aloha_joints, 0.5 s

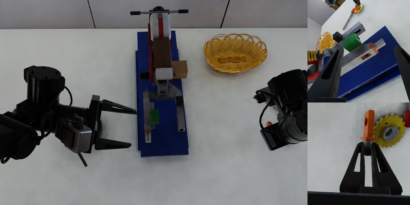R joints 16 100 -60 40 -9 -8, 271 -283 54, 22 -12 -97, 35 -91 20, 12. L joints -22 98 -42 -19 -66 74, 243 71 151, -3 -97 -25, -76 18 -62, 69. Camera 37 12 684, 45 1 -89, 2 -100 0
[-0.386, 1.715, -0.735, -0.334, -1.149, 1.298, 0.71, 0.276, 1.743, -1.039, 0.696, -0.149, -0.133, 0.13]

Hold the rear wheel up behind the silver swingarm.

[-0.386, 1.715, -0.735, -0.334, -1.149, 1.298, 0.72, 0.571, 1.779, -1.196, 0.916, -0.209, 0.405, 0.00]
